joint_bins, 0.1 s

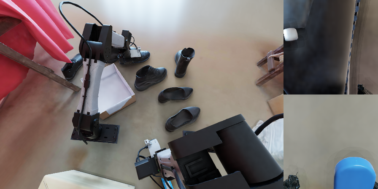R joints 114 117 32 -2 -2 88, -97 -38 29, -4 4 -100, 43 -90 -6, 52. L joints -8 149 104 -22 -2 67, 547 185 49, 37 -1 -93, -90 -27 -35, 45. Camera -77 14 714, 46 7 -89, 9 -100 -3

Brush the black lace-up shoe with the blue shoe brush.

137 130 131 122 132 137 142 128 128 128 128 128 128 120
